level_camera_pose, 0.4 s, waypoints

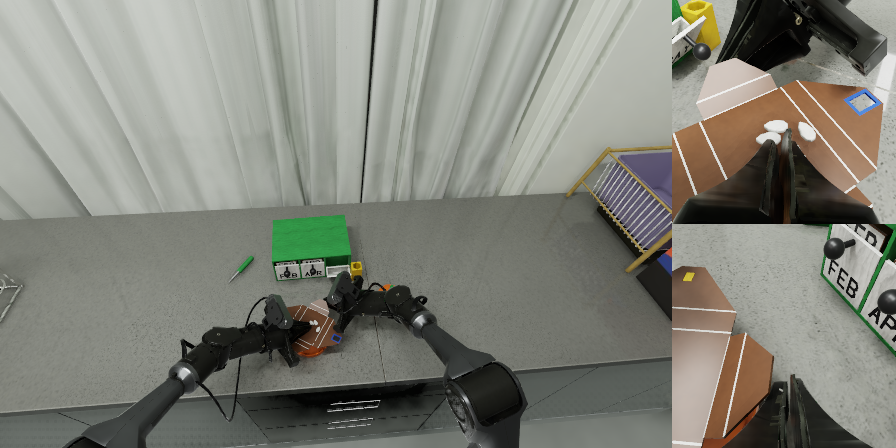R -23 778 422, -77 55 31, 36 0 93, 0. L -70 763 348, 76 49 43, 48 2 -87, 0. Camera 854, 0 75 66, 100 0 0
R494694356423555531536500593000 L482691337576549543548502413000

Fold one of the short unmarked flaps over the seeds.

R493689351422556528533499594000 L481698335573556540548501412000
